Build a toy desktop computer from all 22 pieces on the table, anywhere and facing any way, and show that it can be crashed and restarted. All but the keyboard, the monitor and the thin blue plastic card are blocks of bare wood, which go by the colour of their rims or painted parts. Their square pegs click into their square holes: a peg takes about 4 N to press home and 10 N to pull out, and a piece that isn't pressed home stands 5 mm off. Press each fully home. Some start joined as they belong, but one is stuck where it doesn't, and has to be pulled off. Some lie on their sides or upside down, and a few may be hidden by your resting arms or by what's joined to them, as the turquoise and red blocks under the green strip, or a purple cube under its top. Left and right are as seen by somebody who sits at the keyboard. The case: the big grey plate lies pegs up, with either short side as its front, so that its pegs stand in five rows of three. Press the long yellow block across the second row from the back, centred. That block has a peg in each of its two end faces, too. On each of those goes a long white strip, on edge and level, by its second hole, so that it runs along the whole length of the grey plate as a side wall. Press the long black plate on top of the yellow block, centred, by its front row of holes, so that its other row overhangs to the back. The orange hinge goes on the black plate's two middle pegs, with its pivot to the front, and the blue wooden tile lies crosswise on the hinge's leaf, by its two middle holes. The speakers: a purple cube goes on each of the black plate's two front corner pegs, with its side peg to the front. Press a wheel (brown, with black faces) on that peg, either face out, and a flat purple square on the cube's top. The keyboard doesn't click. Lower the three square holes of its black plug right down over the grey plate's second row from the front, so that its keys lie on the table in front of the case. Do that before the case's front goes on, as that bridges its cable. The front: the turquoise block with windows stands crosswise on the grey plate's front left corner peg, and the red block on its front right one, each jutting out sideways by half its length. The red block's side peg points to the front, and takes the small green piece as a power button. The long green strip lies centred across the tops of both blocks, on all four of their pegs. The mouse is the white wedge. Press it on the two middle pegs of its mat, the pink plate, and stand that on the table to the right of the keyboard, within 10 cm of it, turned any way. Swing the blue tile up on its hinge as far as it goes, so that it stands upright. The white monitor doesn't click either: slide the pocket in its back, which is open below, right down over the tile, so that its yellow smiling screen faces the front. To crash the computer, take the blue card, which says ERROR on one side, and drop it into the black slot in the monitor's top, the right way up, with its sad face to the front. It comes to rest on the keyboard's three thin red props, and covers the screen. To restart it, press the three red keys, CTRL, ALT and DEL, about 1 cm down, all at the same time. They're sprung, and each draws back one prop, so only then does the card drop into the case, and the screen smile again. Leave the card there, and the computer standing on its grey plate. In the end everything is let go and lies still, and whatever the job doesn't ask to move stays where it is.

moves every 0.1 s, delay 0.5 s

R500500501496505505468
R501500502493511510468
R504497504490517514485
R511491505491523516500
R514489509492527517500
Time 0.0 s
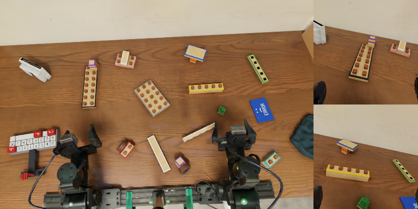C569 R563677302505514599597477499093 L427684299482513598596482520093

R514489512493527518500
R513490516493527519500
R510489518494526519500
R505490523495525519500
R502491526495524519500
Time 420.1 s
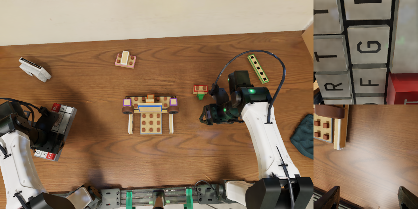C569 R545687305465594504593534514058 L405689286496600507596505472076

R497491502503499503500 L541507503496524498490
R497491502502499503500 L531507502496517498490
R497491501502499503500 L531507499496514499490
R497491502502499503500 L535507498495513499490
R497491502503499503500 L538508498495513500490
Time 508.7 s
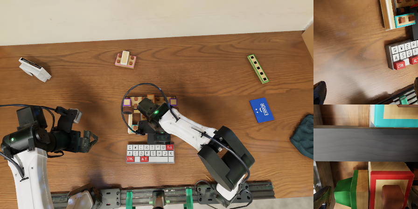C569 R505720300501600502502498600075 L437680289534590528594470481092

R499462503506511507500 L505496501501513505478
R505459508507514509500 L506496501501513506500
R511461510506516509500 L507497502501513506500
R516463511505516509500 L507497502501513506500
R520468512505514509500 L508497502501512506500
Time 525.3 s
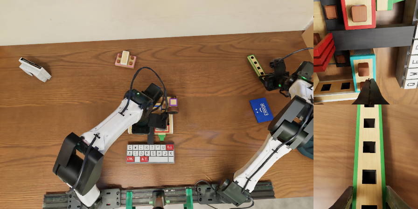C569 R625721368477574563596505529031 L484707304497600497497497400000

R472425501506498504490 L499461497512504488538
R464429493502498507490 L497461499513505487516
R453427489499498509490 L495452500516505484507
R466437496504498504490 L496460501512504487500
R463436495505498504490 L493463504512504488500
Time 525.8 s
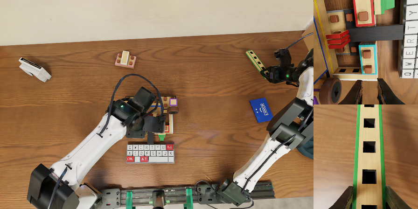C569 R617703365467577554594520530031 L484693301511598517493517402028

R457438488502499507490 L493463507513505487500
R446436485501499509490 L490456510516506485500
R440432486504498509490 L489452509518507484500
R457444489505499507490 L493468504512506488500
R463455487504499507490 L495476502509506490500
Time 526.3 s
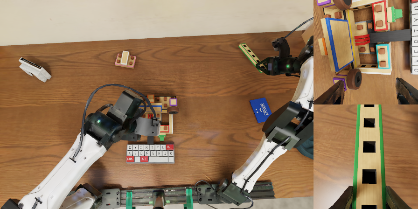C569 R603686362458577547590531530031 L484679301526591533491536407054

R465466486501500508490 L496479504509506491500
R460467483499500509490 L494475506511505489500
R465468486500499508490 L495478502509505491500
R464466485501499508490 L495479502509505491500
R463466484500499508490 L495480504510505490500
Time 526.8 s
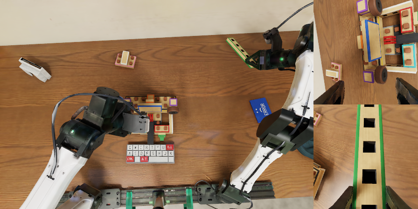C569 R585669357450575544586539532031 L480666306540578548493555417054

R456465481499499509490 L493479506511505489500
R464468484501499508490 L496482501508505491500
R465469483500499509490 L497483501508506491500
R463471482499499510490 L496483503510506490500
R456471480497498510490 L494482505512506489500
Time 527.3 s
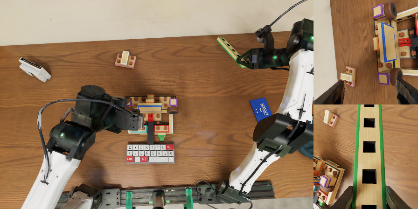C569 R574663354444573539583548530031 L478660310549568555495565424054

R464473482499499508490 L497485500509505492500
R465472482499499509490 L498486498508506492500
R463473481498500510490 L497485501510506490500
R456472480497499511490 L495485503511506489500
R465475483499499509490 L497488498507505491500
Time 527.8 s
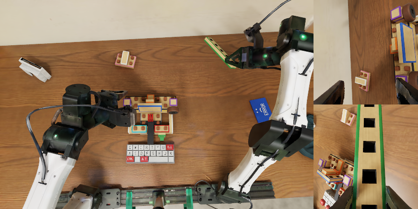C569 R560657349437570534578556528031 L475656315557555561500574433054

R466474482498499510490 L498489497507505492500
R464476481497499510490 L498488499510505491500
R457475480495498511490 L496489501511505490500
R466477482497499510490 L497492497506505491500
R467477482496499510490 L498493496504505491500
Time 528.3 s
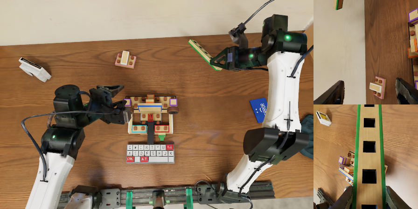C569 R545652345431567528572564526031 L473654319565541564504582443054

R465477480494499511490 L499492498505505491500
R457477478493498512490 L498494500505504490500
R467478480495499510490 L498498499502503492500
R468479479493499510490 L498501499500503492500
R466479479492499511490 L498499500502503492500
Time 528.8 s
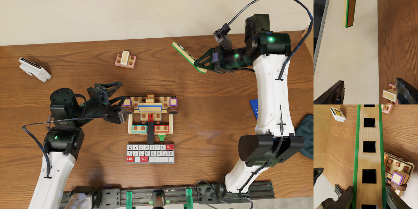C569 R532649341424562521566572522031 L473652321571526566508589456054

R458480477490498512490 L497499501503504492500
R469481479492499510490 L497501500499503493500
R470482478490499511490 L497501499499503493500
R468482478488499512490 L498499500502503492500
R465483476487498513490 L498500501502503492500
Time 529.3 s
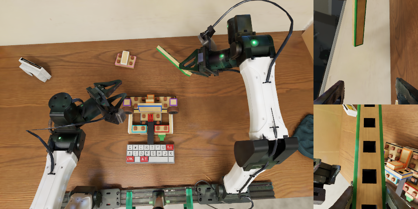C569 R518646336419557513558580515031 L473650322575512565514593466054

R471487478486498512490 L498505501499503493500
R479490481486498511490 L497505501498502494500
R483492484486498511490 L497505501498502494500
R484493485488498510490 L497505502498502494500
R488493486490498508490 L497504502497501495500
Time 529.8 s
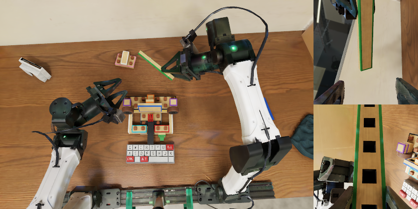C569 R503645332413549504550587505031 L474649324578500562520595476054

R492494487490498508490 L499504504496501496500
R495495490492498508490 L502501504497500497500
R496498490492498508490 L504501505497500497500
R498496490494498506490 L502498504
R498496490494498506490 L503497505
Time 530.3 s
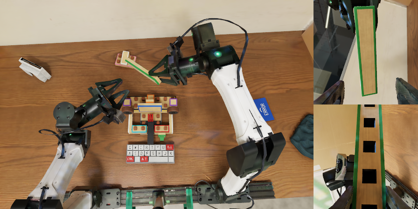C569 R494646329409541495541591490031 L474651324580492559525595479054

R497496491495498507490 L504496506
R497499491493498507490 L505495507
R497498490493497506490 L505493507501499498500
R498495490495497505490 L502490506502499498500
R498494492498498504490 L500489505
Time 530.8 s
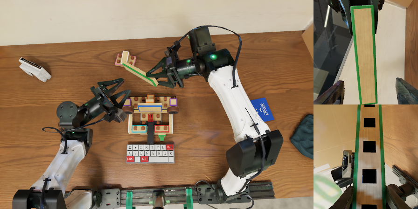C569 R493648329407535491536591481031 L475653326580492559526594476054

R499496493499498504490 L499488504
R500496493499498503490 L499488503
R500496492499498503490 L499488503
R500495493500498503490 L499488503
R500495493500498503490 L499488503
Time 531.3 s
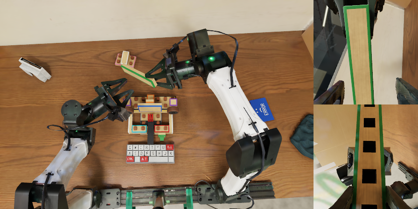C569 R492649329405530488532591475031 L477656327581493559527593475054

R500496493500498503490 L499488503
R500496493 L499488503
R500496493 L500490502
R500496493 L500494501
R500496493 L500495501
R500495494 L500495500
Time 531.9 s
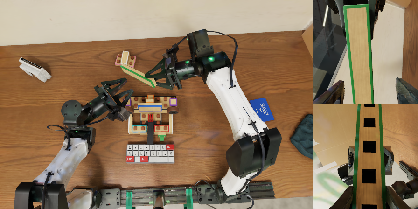C569 R491649328405530488532591474031 L477655327580493559527593475055

R500493495 L500495500
R501493496 L500495500
R501494496 L500495500
R501494497 L500495500
R501494497 L500495500
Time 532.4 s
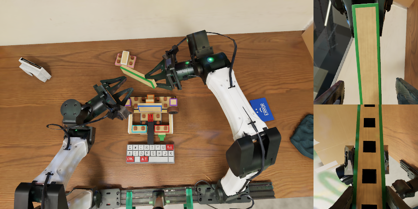C569 R491650328405528487531591473031 L477654328580492559528593476055

R501494497 L500495500
R501494497 L500496500
R501494497 L500497500
R501494497
R501494497
R501495498
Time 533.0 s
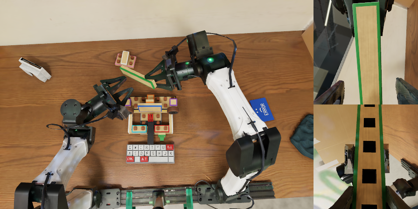C569 R491650328405527486530591473031 L477654328580491559528593476055

R500497499
hold
hold
hold
L508498505
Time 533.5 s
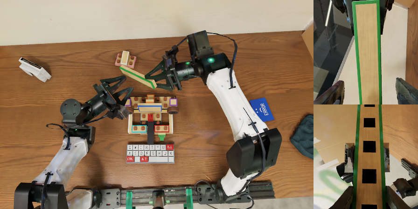C569 R491648327405527486530592474031 L477653328580491559528593476055

L514497509
L517499513
L510506512
L508509512497499500500
L507508511
L508507510
L508505509
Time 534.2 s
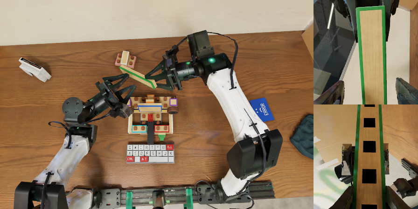C569 R492648327405527486530592474031 L481650329581489558528593478055

L507505508
L507507509
L507508509497499501500
L505509508497499501500
L502508506
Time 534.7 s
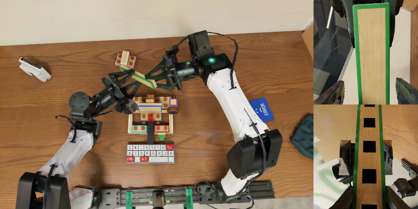C569 R492648327405527486530592474031 L484650332581489558529593477055

L501509505
L501509504
L501510503
L501510503
L501510503
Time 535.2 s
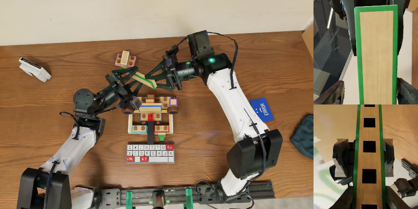C569 R492648327405527486530592475031 L487649334580489558530593477055

L501510503
L500510503
L500508503
L500505501
L500504501
L500504501
L500504501
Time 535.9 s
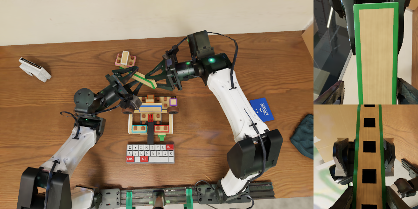C569 R492648327405527486530592475031 L487650335580489559530593476055

L500504501
L500504501
L500503501
hold
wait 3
L500500500500500501460
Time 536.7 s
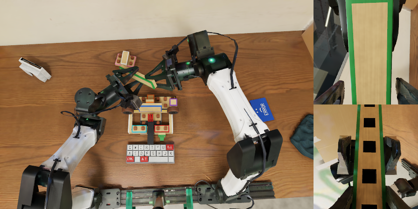C569 R492648327405527486530592475031 L487651335580490559529592475055

L500500500500500501460
L500499499501500500467
L500499499501500500470
L500499499501500500470
L500499499501500500470
hold
